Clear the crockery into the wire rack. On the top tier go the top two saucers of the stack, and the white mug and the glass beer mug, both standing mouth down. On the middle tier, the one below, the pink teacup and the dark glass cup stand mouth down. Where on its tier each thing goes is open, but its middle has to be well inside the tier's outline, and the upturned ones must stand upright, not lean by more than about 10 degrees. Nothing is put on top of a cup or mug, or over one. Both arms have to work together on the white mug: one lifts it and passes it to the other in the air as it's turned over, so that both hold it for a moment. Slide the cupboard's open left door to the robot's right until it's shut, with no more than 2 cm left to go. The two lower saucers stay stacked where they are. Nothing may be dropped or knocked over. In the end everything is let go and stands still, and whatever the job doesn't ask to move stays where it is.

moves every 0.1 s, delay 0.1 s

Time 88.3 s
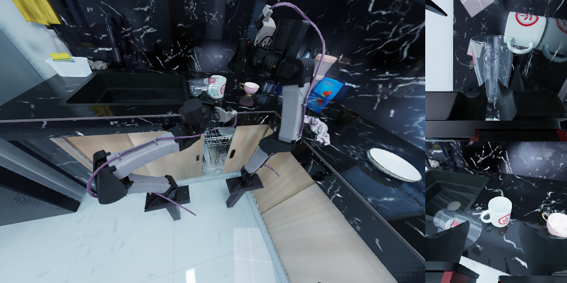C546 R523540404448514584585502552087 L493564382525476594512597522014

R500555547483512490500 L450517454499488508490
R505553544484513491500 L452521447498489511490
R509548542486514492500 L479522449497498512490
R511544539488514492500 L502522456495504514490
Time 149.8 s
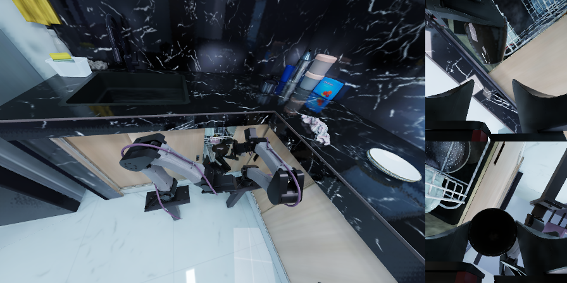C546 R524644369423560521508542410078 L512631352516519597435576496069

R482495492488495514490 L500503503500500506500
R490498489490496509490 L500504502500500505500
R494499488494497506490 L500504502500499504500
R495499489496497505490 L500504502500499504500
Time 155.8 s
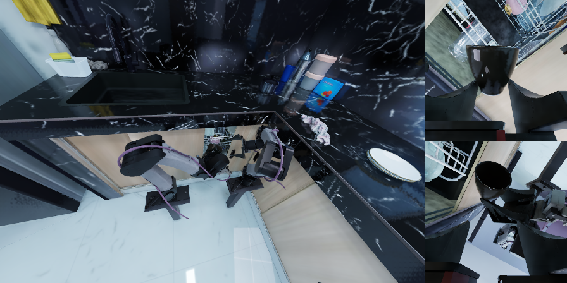C546 R533628364415550517517557420086 L510646373519540590439576479054

R505457500526503489500 L513568533473502495490
R509456507525505487500 L517560537479498498490
R514456514525506486500 L523543540491497504490
R516456516525506485500 L524532541501496510490
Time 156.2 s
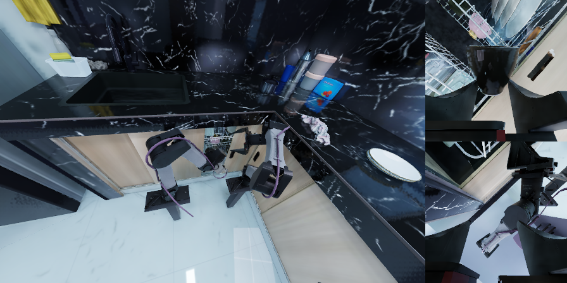C546 R534613364422551536522577440086 L509669385511561578437565458054

R518456519525505484500 L519520535508497518490
R518456520525505484500 L512510530513497524490
R519456523524503484500 L501496529516494526490
R519456526524502484500 L493488530517492526490
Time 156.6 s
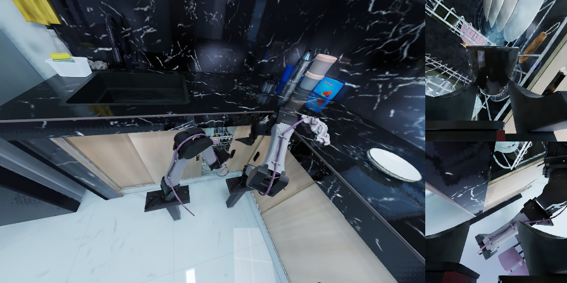C546 R538596370431547555531588463086 L513677394496555583426554460054

R519459530523500484500 L488482532517487521490
R518461532522499485500 L485481533517484518490
R516467530519499487500 L490484528515485512490
R515472528517499488500 L495488522513486507490
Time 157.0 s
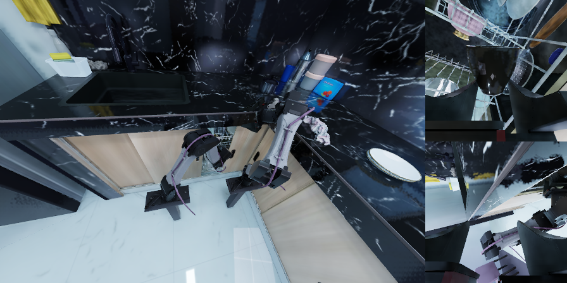C546 R543582379436540566544589488086 L509674404476538589422547459054

R510484518511500491500 L499492513509491504490
R506492509506500494500 L501494507506495502490
R504498504502501496500 L502496503503498501490
R504499504501501496500 L503498503
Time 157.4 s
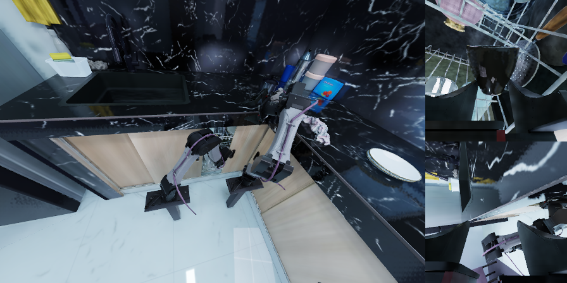C546 R545578383437537568547588496086 L508672407469532589423547456054

R504499504501501496500 L504498504
R504499503501501496500 L504499504
R504500503501501497500 L503499503
R503501502 L502500502
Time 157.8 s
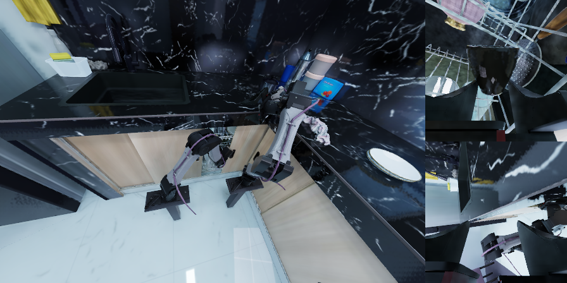C546 R545577383438537569549587497086 L509672407468531590423547457054

R502501501
hold
hold
hold
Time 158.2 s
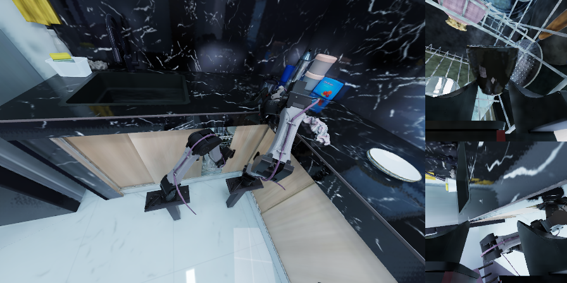C546 R546578384439538569551586497086 L509672408468531590423547457054

L495493502504494506490
L490486504507488512490
L484486509509484513490
L479488513510481511490
L482493514512484503490
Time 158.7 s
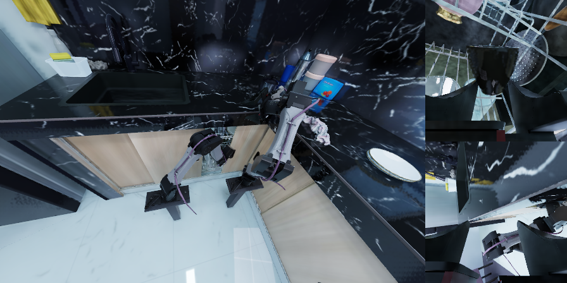C546 R546578384439538569551586497086 L507669412454519587425545451054

L488495513513488496490
L495498509512493493490
L500501507511497490490
L503505507511500489490
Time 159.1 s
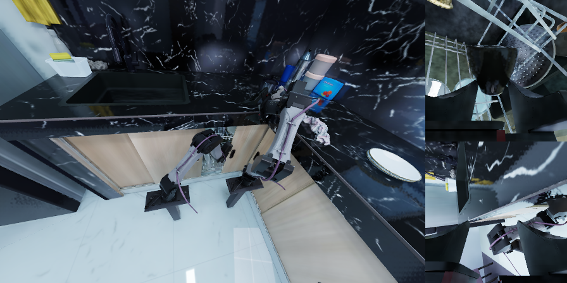C546 R546578384439538569551586497086 L504667416447509584437561453054

L504508509511502487490
L499515512507502490490
L494521515505502492490
L492518515499502498490
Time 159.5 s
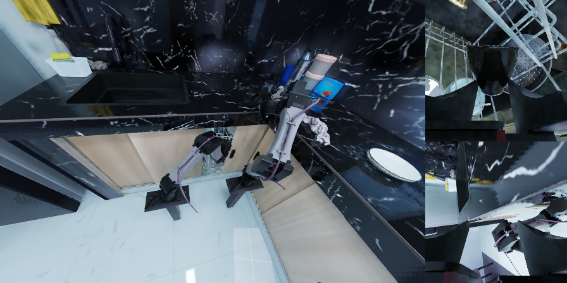C546 R546578384439538569551586497086 L503670419446506584447575461054

L493514513493503504490
L499508510490503507490
L504506508489503508490
L505504508490504507490
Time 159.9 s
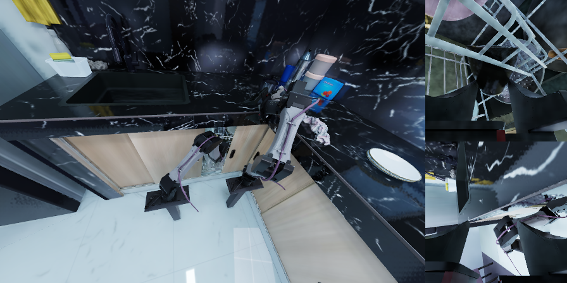C546 R546578384439538569551586497086 L500675421444509582440564452054

L505502508491504506490
L504502508490504506490
L504501508489504507490
L505499508489504505490
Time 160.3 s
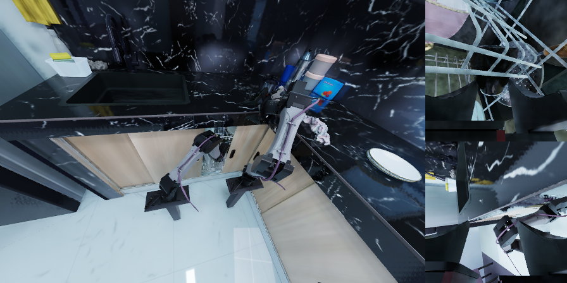C546 R546578384439538569551586497086 L499678422443514581434551445054

L506497507490505504490
L506496508490506502490
L505497509489506502490
L507497510489506501490
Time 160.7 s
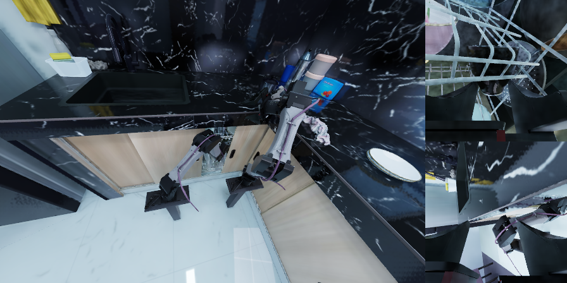C546 R546578384439538569551586497086 L499678423441517579430539440054

L508497510491506500490
L509497508492506499490
L509498507492506499490
L509498506494505497490
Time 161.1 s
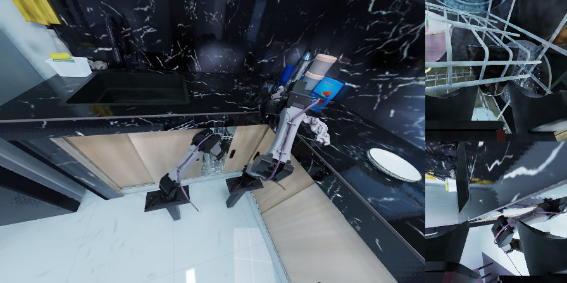C546 R545578384439538569551586497086 L499679425441520578427529438054

L508498505496505496490
L507498504497505495490
L507498503498505495490
L507498503498505495490
